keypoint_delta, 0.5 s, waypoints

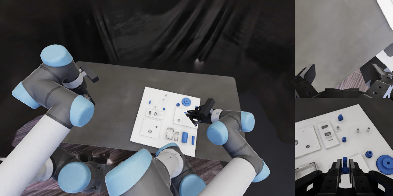R 242 789 294, -53 75 39, 59 0 80, 11. L -269 655 312, 0 100 -3, 68 -2 -73, 85. Camera 951, 2 90 44, 100 -2 0

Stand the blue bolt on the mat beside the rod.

R514535520531530410518542389
